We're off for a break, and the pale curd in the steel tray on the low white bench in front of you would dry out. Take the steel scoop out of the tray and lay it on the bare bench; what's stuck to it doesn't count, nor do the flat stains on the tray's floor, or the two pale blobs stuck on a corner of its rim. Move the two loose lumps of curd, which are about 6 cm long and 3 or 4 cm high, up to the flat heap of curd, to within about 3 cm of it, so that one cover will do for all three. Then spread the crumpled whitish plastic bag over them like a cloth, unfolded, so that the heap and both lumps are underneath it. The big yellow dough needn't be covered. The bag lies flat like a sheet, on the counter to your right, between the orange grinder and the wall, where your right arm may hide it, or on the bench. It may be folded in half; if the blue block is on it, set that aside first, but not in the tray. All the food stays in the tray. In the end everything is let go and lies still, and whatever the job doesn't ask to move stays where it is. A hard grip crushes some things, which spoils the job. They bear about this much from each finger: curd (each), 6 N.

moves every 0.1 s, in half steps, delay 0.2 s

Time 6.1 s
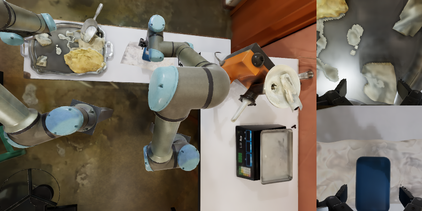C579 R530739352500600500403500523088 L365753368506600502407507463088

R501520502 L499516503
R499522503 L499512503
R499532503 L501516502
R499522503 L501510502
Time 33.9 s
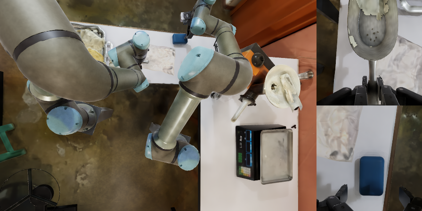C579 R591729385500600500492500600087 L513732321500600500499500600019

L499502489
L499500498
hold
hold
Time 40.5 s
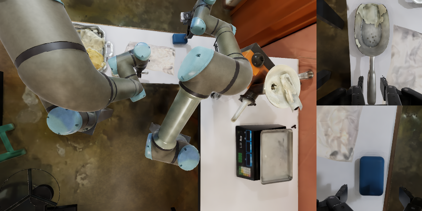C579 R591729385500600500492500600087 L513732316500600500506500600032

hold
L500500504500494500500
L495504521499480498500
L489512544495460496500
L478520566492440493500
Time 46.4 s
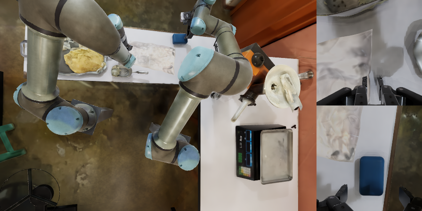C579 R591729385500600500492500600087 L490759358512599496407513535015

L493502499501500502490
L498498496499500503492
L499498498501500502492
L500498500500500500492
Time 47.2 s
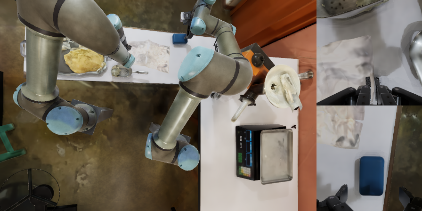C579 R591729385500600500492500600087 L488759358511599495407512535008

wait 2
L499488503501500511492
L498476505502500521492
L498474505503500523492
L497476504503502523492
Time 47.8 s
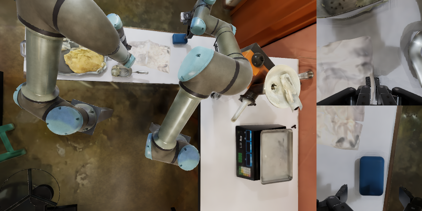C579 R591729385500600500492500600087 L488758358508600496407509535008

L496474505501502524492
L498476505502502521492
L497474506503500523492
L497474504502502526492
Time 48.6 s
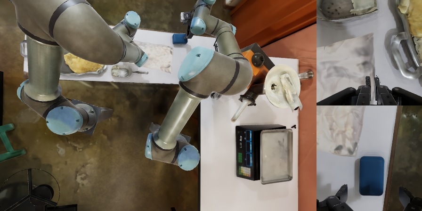C579 R591729385500600500492500600087 L487749360478598498409480536008

L499488503502500512492
hold
hold
hold
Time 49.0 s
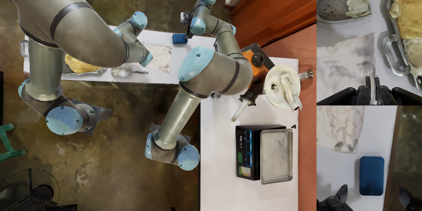C579 R591729385500600500492500600087 L486745360468595500411470536008

hold
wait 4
L494490505499502503492
L487482509501502506492
L481474516502504508492
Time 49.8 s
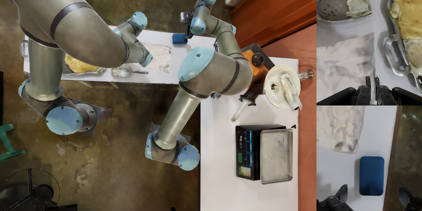C579 R591729385500600500492500600087 L486745360468595500412470536008

L480474517502502508492
L480474517502504508492
L481474516502502508492
L481476516502504508492
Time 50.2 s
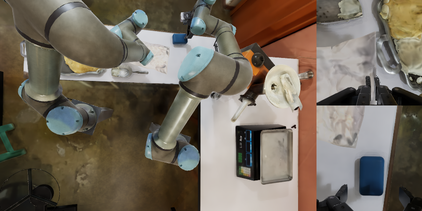C579 R591729385500600500492500600087 L483741362464593501414466538008

L485480515501502506492
L482480514504502507492
L481478515504502507492
L477476517502504508492
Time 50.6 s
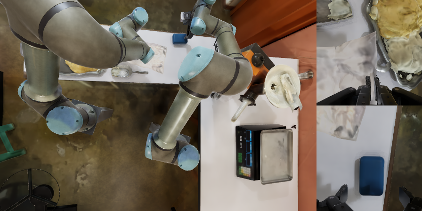C579 R591729385500600500492500600087 L480737365459591503417461539008

L477476517502504508492
L480476517502502508492
L479476516504502507492
L479476516502502508492
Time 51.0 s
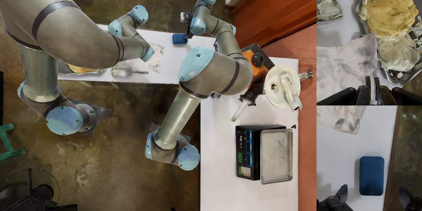C579 R591729385500600500492500600087 L476733367455589505419457540008

L481480515501504506492
L478484514501502506492
L478484514
L473482514502500504492
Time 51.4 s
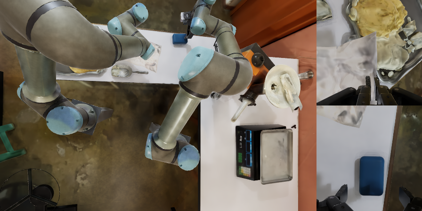C579 R591729385500600500492500600087 L473729369451587506422453541008

L471482513
L471484513503500505492
L471484513
L471484513503502505492
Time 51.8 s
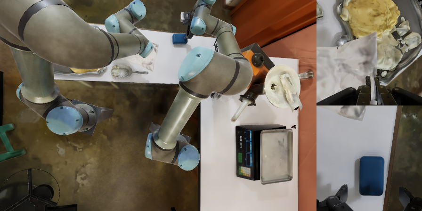C579 R591729385500600500492500600087 L468726371449586507423451541008

L474486511
L473490509
L471492509499498503492
L467492510
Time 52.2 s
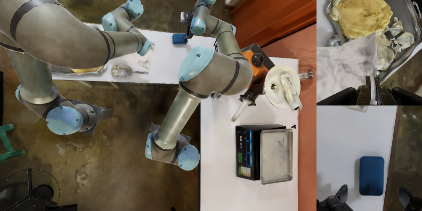C579 R591729385500600500492500600087 L463724373447584509425449542008

L468490512
L468490512
L468490512501500502492
L467490510
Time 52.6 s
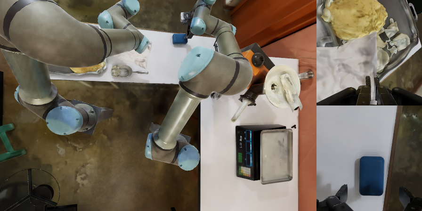C579 R591729385500600500492500600087 L459722375446584508425448541008

L473492509
L472492508
L470494507503500501492
L465494507
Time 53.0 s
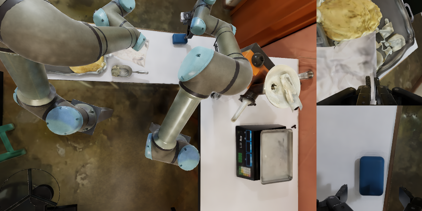C579 R591729385500600500492500600087 L453721377446583508426447541008

L465496507501498502492
L465494507
L465494507
L465494507
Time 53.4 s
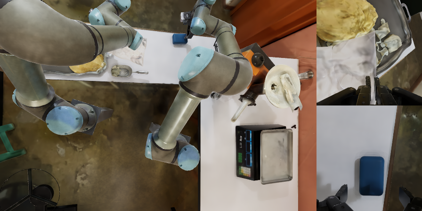C579 R591729385500600500492500600087 L448720377445583509426447541008

L471496506501498502492
L471498504
L470498502500496500492
L465500502502496499492
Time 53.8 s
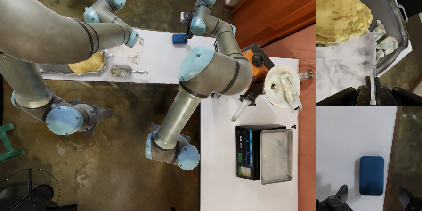C579 R591729385500600500492500600087 L442719378444583508426446540008

L466498500501494497492
L466500500
L464498501499494498492
L464500501
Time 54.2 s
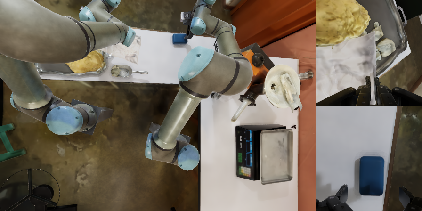C579 R591729385500600500492500600087 L436719378445583507424447538008

L470500500
L471500501502496499492
L470500500500494500492
L464500501499494498492
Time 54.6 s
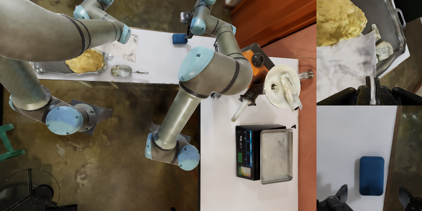C579 R591729385500600500492500600087 L431719378445583506423447537008

L465502498499496498492
L466502500501496497492
L465502498502494499492
L466500500
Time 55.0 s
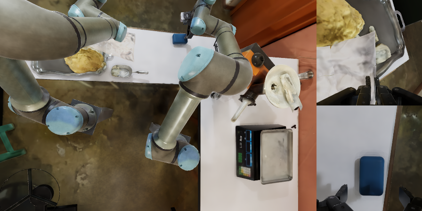C579 R591729385500600500492500600087 L425719378446584504422448535008

L470500500499496498492
L470502498499496498492
L470504498
L468504499502494499492
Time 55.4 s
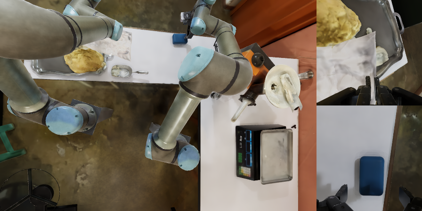C579 R591729385500600500492500600087 L420719378446584502421448532008

L467506497
L464506496499494498492
L464508496
L464508496499494498492
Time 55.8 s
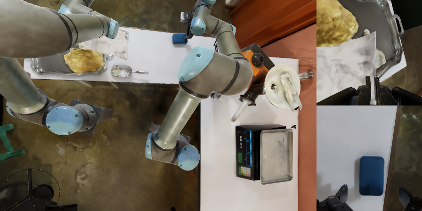C579 R591729385500600500492500600087 L415719377447585501419449530008

L472506499
L470510495499494498492
L470514495497496495492
L468516494498496492492
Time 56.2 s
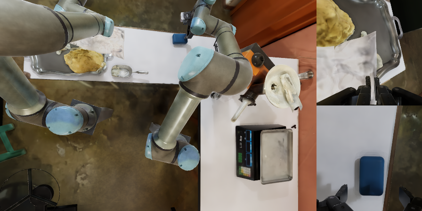C579 R591729385500600500492500600087 L409720377448585500418450528008

L469514496500496491492
L469514496501496493492
L467516493499496494492
L468516494499496494492
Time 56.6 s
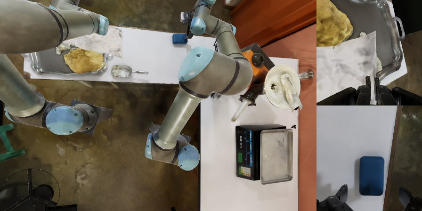C579 R591729385500600500492500600087 L404722376451587498415454526008

L472514494499496494492
L475514495499496494492
L475516495499496494492
L469518493499496494492
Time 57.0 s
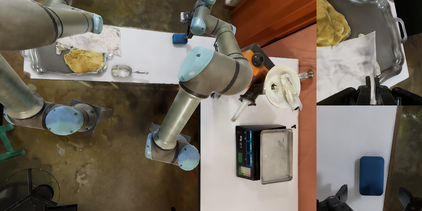C579 R591729385500600500492500600087 L398724375455589497413457524008

L470518495501496493492
L470518495501496493492
L469520493498496492492
L469520492498496492492
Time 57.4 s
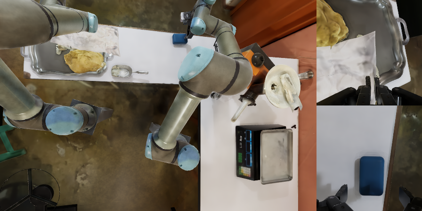C579 R591729385500600500492500600087 L393727374459591496411461522008

L475516495499498494492
L478518496501498493492
L477520494499498494492
L471524492500496491492
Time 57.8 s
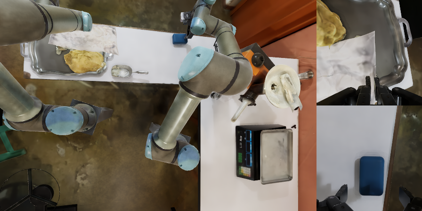C579 R591729385500600500492500600087 L389730373463593495409465521008

L473522496500496491492
L473522496499496489492
L473522496499496489492
L470522495500496491492
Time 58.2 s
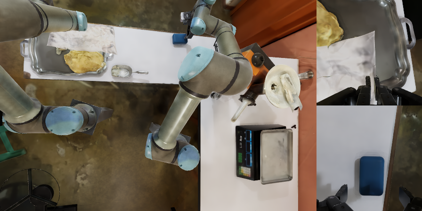C579 R591729385500600500492500600087 L385733372468595494407470519008

L478518498501498493492
L481518499501500493492
L483522498501500488492
L478526496500498487492
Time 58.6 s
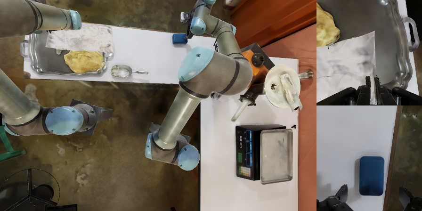C579 R591729385500600500492500600087 L380736371473596493405475518008

L477526499500498487492
L478526498501498488492
L478524498501498488492
L482522496501498488492
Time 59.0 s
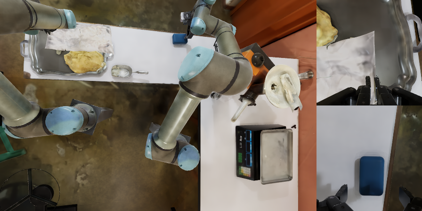C579 R591729385500600500492500600087 L376740371482598493403483517008

L487514500501500493492
L490514498499500494492
L488514499500500496492
L486518498499498494492
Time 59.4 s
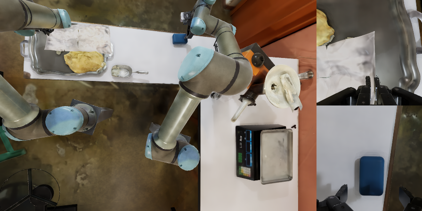C579 R591729385500600500492500600087 L374743370487599494402488517008

L487518498501498493492
L489518497499498494492
L489516497499500494492
L491516496500500496492
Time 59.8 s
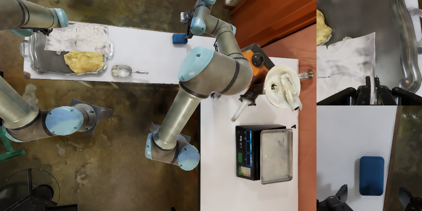C579 R591729385500600500492500600087 L372745370490599494402492516008

L492514497500500496492
L493512499500498496492
L492512497
L495510498500500496492
